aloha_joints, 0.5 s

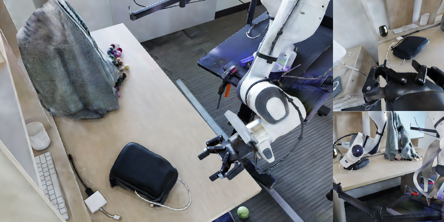R joints 27 37 -7 -110 -114 140 -19, 708 142 118, 82 -36 -45, -48 -85 -21, 88. Camera 1096 345 877, -48 -45 -75, -68 73 0
[0.464, 0.647, -0.131, -1.922, -1.998, 2.437, -0.337, 1.00]

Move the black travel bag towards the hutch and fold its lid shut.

[0.472, 0.615, -0.122, -1.945, -1.973, 2.411, -0.346, 1.00]
